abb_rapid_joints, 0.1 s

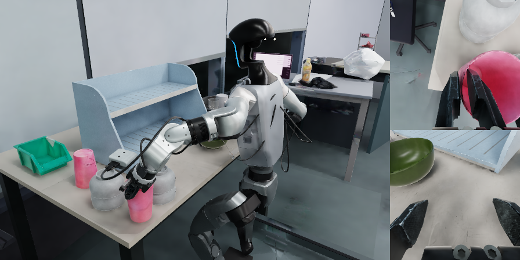R joints 26 -33 -22 -8 26 1 61, 183 -223 31, 67 62 -41, 64 -76 -10, 84. L joints 51 80 45 30 -60 32 -52, 136 479 92, 57 2 -82, 15 -99 8, 8. Camera -343 922 528, 49 -78 -37, -85 -53 0
T_ROB_R: MoveAbsJ [26.5,-32.9,-21.8,-8.1,25.7,1.2,61.2], vmax, fine, tool0;
T_ROB_R: g_MoveTo 83.6;
T_ROB_L: MoveAbsJ [50.8,80.1,45.4,29.5,-59.5,32.5,-52.2], vmax, fine, tool0;
T_ROB_L: g_MoveTo 8.3;

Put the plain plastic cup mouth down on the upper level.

T_ROB_L: MoveAbsJ [55.6,81.0,52.2,28.9,-59.6,35.1,-54.1], vmax, fine, tool0;
T_ROB_L: g_MoveTo 0.0;
